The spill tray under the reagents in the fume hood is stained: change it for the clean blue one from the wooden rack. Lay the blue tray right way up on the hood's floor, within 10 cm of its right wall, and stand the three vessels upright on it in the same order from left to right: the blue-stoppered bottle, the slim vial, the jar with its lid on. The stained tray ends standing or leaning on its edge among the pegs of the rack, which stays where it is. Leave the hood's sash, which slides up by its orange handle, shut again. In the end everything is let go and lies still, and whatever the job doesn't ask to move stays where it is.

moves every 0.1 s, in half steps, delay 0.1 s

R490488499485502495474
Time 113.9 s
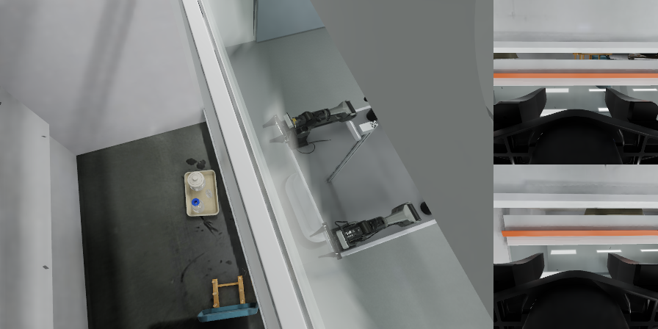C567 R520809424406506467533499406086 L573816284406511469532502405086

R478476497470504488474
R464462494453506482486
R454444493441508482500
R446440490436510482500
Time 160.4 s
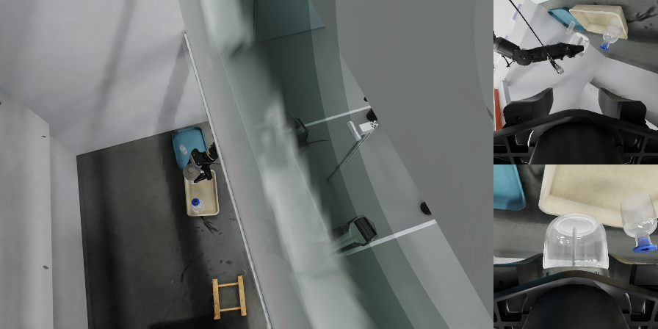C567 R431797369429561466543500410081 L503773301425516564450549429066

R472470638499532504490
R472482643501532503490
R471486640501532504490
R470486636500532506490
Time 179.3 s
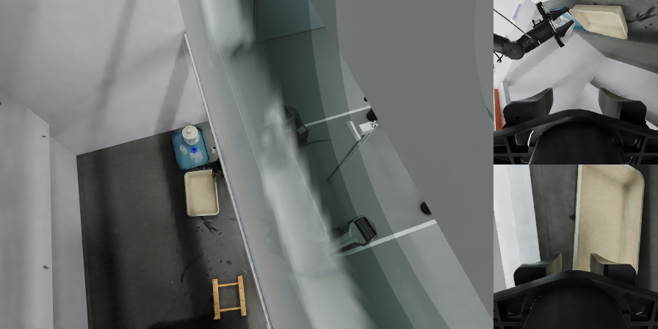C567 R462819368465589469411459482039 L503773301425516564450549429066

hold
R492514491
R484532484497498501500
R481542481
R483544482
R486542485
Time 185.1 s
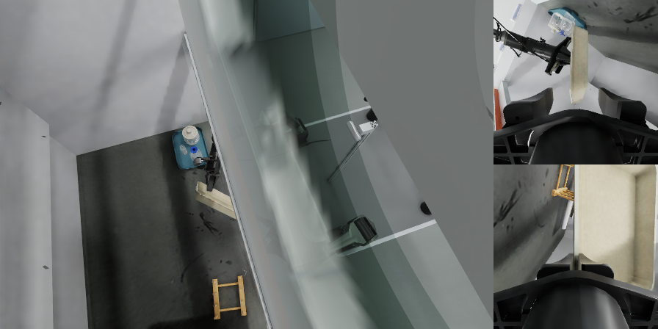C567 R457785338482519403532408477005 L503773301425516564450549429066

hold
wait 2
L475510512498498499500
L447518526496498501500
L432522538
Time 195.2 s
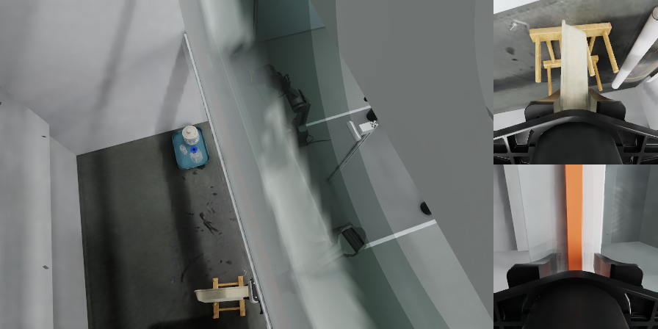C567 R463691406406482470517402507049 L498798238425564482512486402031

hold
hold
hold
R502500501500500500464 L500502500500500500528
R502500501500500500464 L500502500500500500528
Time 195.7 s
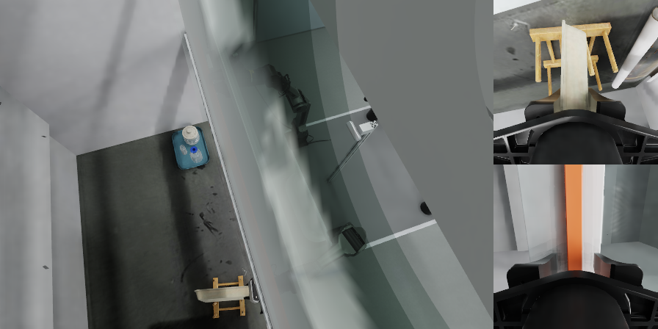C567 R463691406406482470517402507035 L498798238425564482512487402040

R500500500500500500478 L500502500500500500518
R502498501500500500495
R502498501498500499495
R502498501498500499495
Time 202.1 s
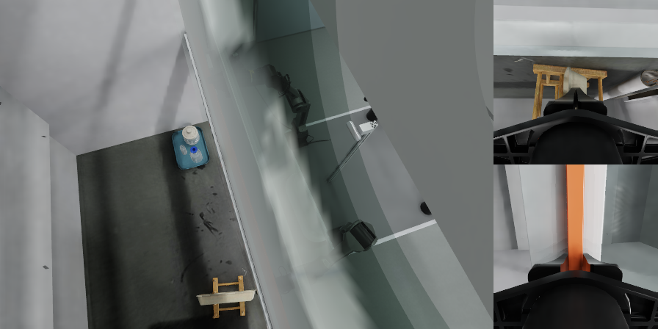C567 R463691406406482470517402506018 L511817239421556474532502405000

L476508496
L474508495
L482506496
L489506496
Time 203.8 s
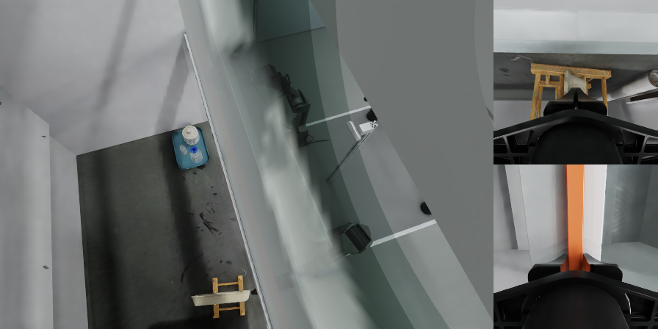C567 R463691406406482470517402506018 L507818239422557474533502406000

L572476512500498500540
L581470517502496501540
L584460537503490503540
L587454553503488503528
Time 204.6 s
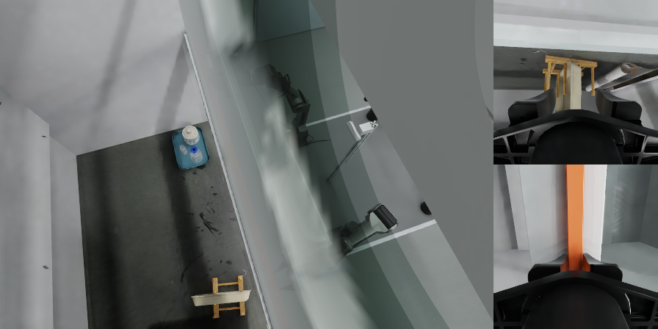C567 R463691406406482470517402506018 L534801252423552463544501410058

L543488521502488501500
L520504505501492498500
L501512496
L496516494
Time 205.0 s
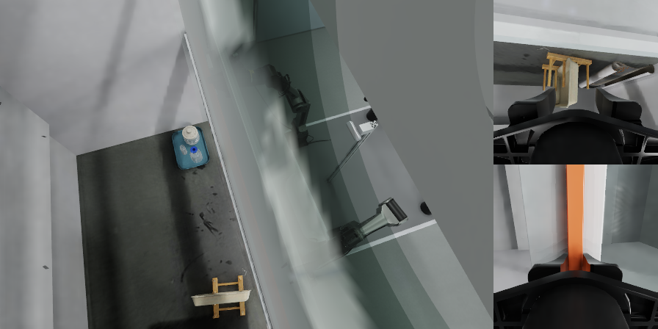C567 R463691406406482470517402506018 L540798256425552460549503413058

L496514494
L494514494
L494512494
L494508494
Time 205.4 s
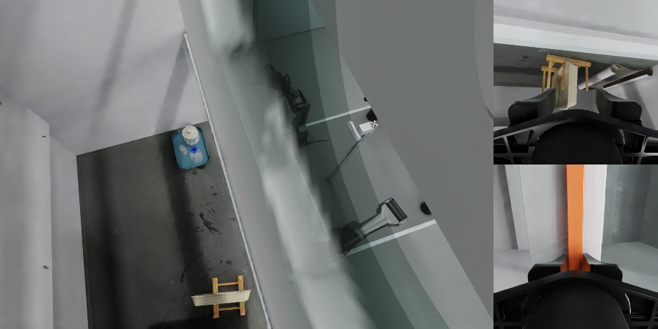C567 R463691406406482470517402506018 L540798255426553459549502413058

L495504496
L497502497
hold
hold
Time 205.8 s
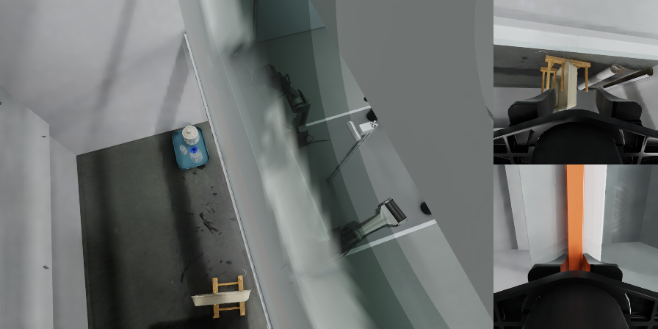C567 R463691406406482470517402506018 L540799255426553459549501413058

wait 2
R468546489505500485500
R436594478511500468500
R426618477514500460500
R418640474516500453500
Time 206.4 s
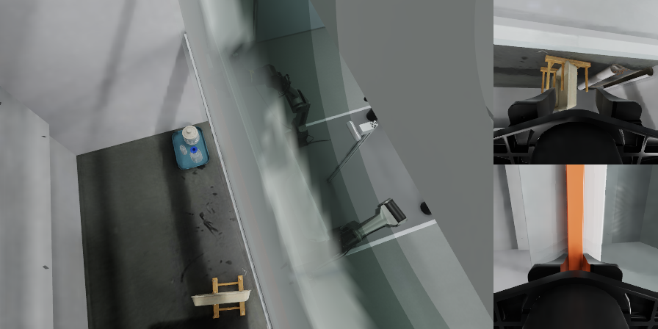C567 R463691406406483470516402506018 L540799255426553459549501413058

R421650473518500449500
R422658473518498447500
R422676473520500441500
R424690474521500438500
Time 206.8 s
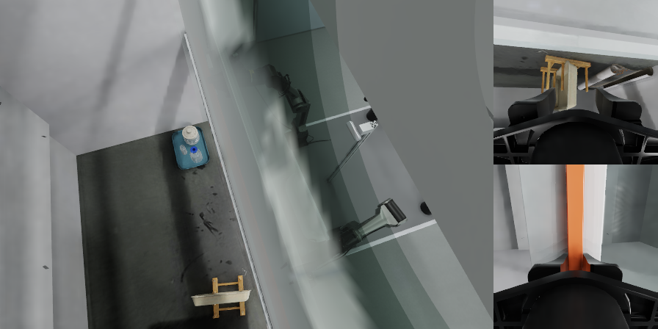C567 R463691406406482470516402506018 L540799255426553459549501413058

R426710475523498434500
R427728477523500432500
R430750476525500428500
R433766475527498422500
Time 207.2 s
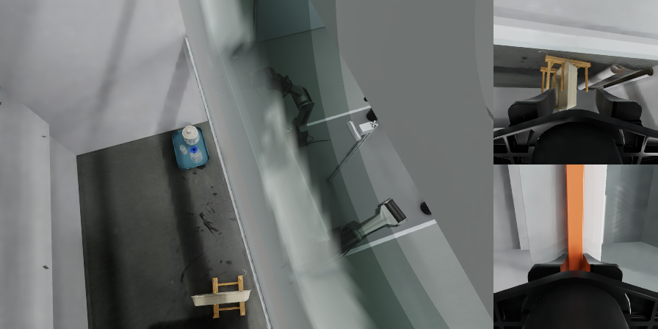C567 R463697406406483470516401506018 L540799255426553459549501413058

R436784478528500419500
R439796479529500417500
R443810481528498419500
R447822482527500421500
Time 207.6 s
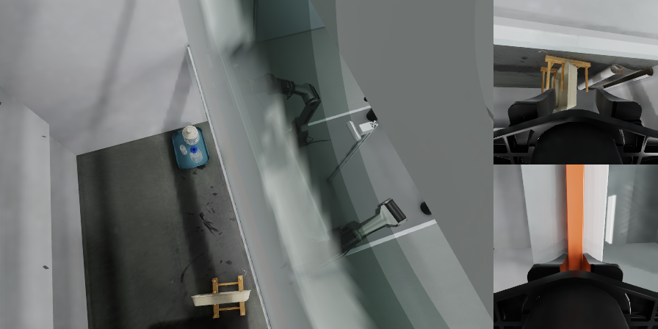C567 R463711406405491470508400504019 L540799255426553459549501413058

R453830484526498424500
R457836483525498426500
R462840487524500430500
R468844487523500432500
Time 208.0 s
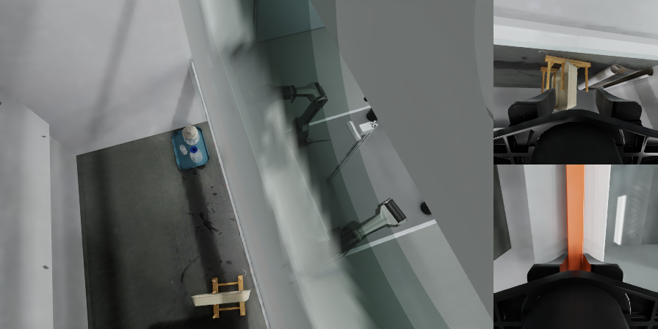C567 R463730406405495470505400503019 L540799255426553459549501413058

R474842491523500434500
R480838491522500436500
R486830493521500438500
R491820495520500441500
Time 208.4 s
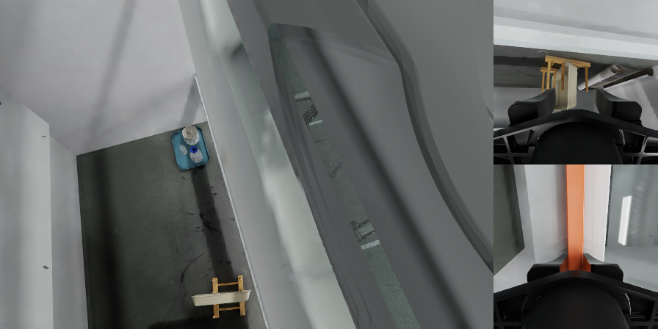C567 R463749406405496469504400502019 L540799255426553459549501413058

R495810496519500443500
R497800497519500445500
R499790496519500445500
R501780496519500445500
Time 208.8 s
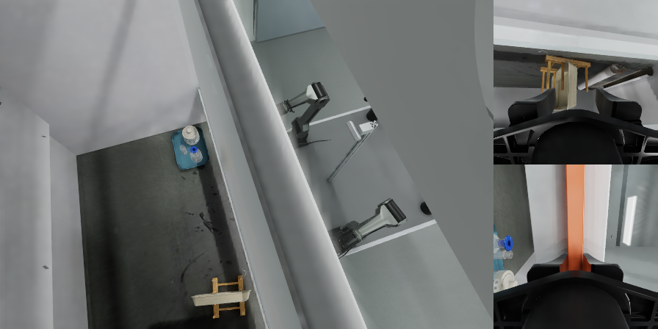C567 R463773406405497469502400502019 L540799255426553459549501413058

R505768498519498443500
R507758498520498441500
R509744499520498441500
R511732499519500443500
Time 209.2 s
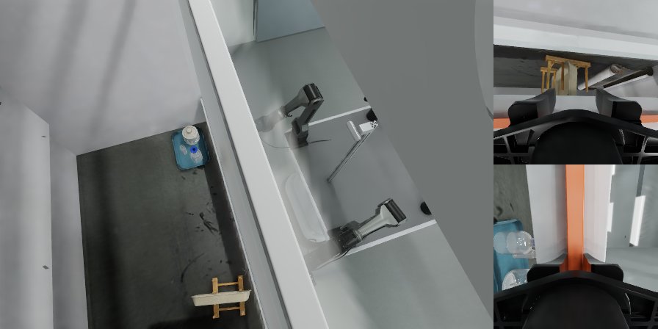C567 R463789406405501469498400501020 L540799255426553459549501413058

R513718500519500445500
R515706501520500448505
R515692501519498450500
R516678501519498451500
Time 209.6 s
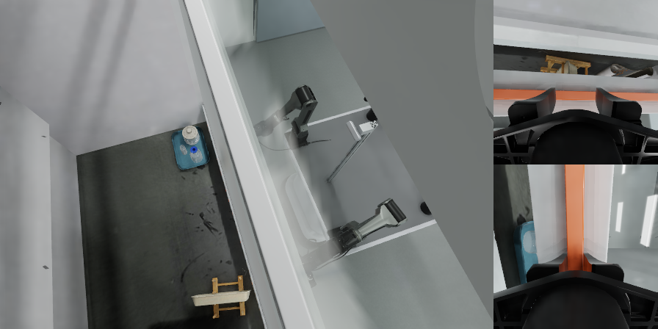C567 R463804406405508469492400500020 L540799255426553459549501413058

R516664501518498453500
R516654501517498455500
R526674505521498446500
R535696508524498436500
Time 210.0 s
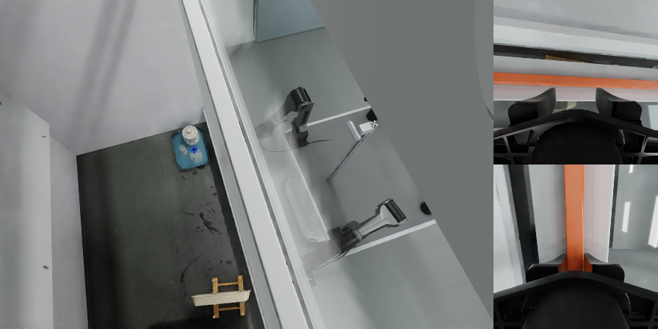C567 R463811406406512469488401498021 L540799255426553459549501413058

R535682508523498440505
R535668508521498444500
R535668508521498444500
R535668508521498444500
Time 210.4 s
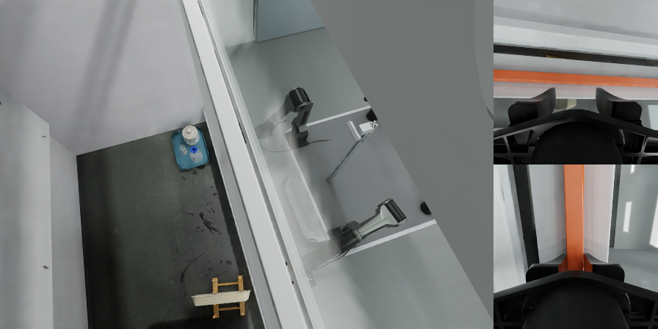C567 R463811406406512469488401499021 L540799255426553459549501413058

R537668509521498444500
R537668509521498444500
R535668508522498442500
R535668508524498443500
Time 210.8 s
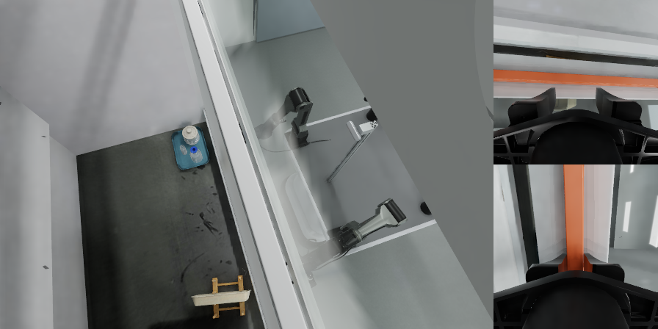C567 R463811406406511469488401499021 L540799255426553459549501413058

R530638506521498452500
R522608503517498462500
R513574500514498471500
R503544497511498480500
R499530496509500486537
R498516495506498494537
R504502499510498501525
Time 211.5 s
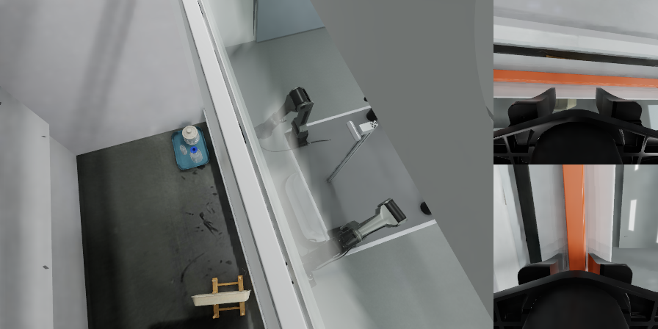C567 R462812405406516469483402503052 L540799255426553459549501413058

R513490505512498508506
R548492514514498507500
R580500525517498506500
R595510531518498502500
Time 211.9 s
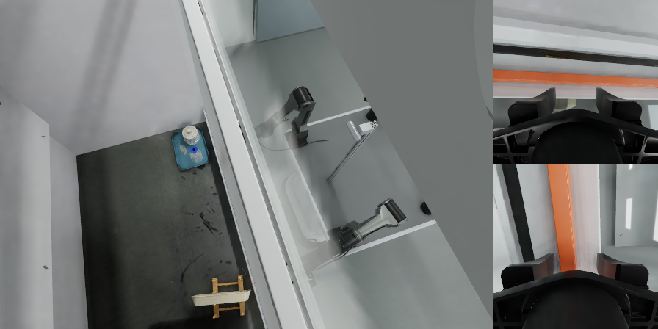C567 R468807407406512469486401505057 L540799255426553459549501413058

R593514530519498500500
R561518519519498500500
R530528510520498496500
R511536504521498494500
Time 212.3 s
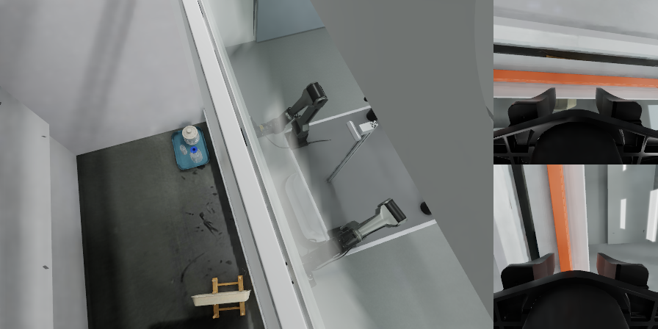C567 R479804411405509469489401506057 L540799255426553459549501413058

R506538500521498494500
R506538500521498494500
R506536500521498494500
R504532499518498496500
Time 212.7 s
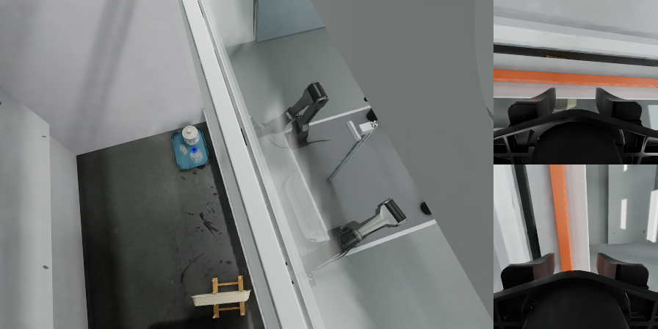C567 R479806411406510469488401504057 L540799255426553459549501413058

R503524499514498496500
R501516498509500499500
R500508500
hold
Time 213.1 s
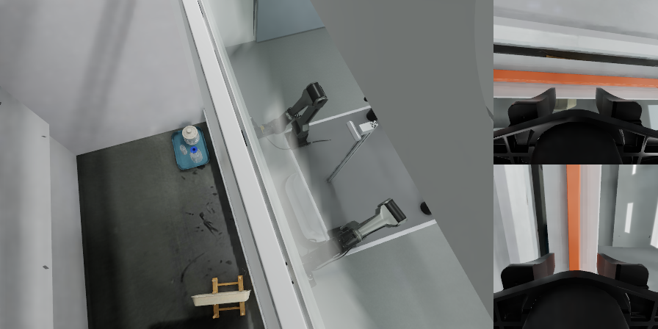C567 R480809411406514469486401496057 L540799255426553459549501413058

R499496502
R497494501
R497496501
R498496499
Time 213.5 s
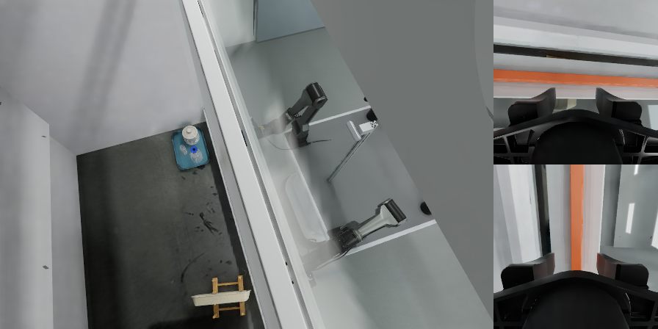C567 R480809411406514469486401497057 L540799255426553459549501413058

R500496500
hold
hold
hold
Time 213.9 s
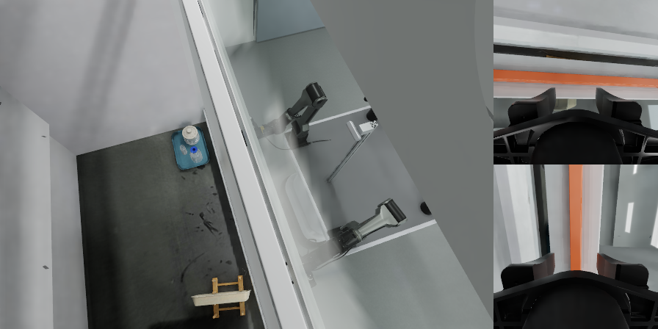C567 R480809411406514469486401497057 L540799255426553459549501413058

hold
hold
hold
hold
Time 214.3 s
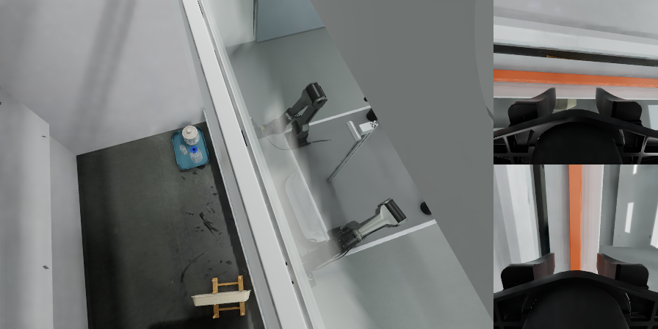C567 R480809411406514469487401497057 L540799255426553459549501413058

hold
hold
hold
hold
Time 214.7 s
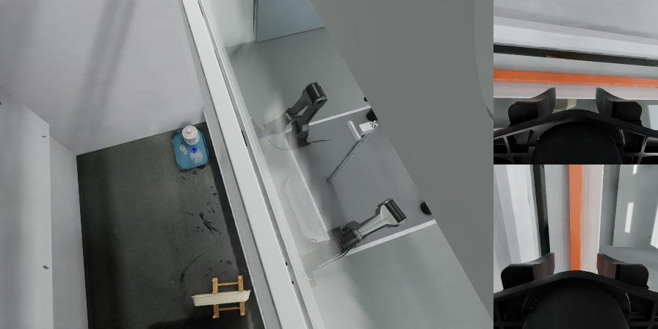C567 R480809411406514469487401497057 L540799255426553459549501413058

hold
hold
hold
hold
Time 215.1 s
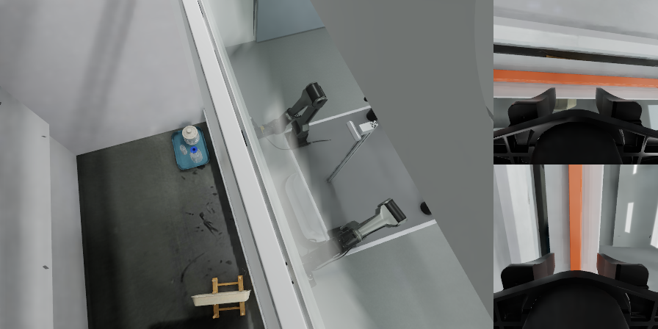C567 R480809411406514469487401497057 L540799255426553459549501413058

done
